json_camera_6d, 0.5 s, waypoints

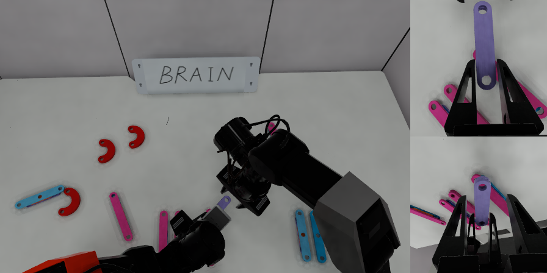R 60 140 770, -26 41 88, 72 68 -10, 39. L 3 196 775, 38 -24 89, 69 71 -11, 21. Camera 847, -1 -48 -87
{"right": {"position": [0.060, 0.140, 0.770], "rotation": [0.640, -0.606, 0.472, 0.723, 0.684, -0.102], "gripper": 0.039}, "left": {"position": [0.003, 0.196, 0.775], "rotation": [0.608, -0.662, -0.438, 0.694, 0.711, -0.109], "gripper": 0.021}}

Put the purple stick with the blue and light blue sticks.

{"right": {"position": [0.050, 0.151, 0.799], "rotation": [0.641, -0.603, 0.476, 0.719, 0.689, -0.095], "gripper": 0.007}, "left": {"position": [0.003, 0.196, 0.775], "rotation": [0.613, -0.660, -0.435, 0.691, 0.714, -0.109], "gripper": 0.008}}
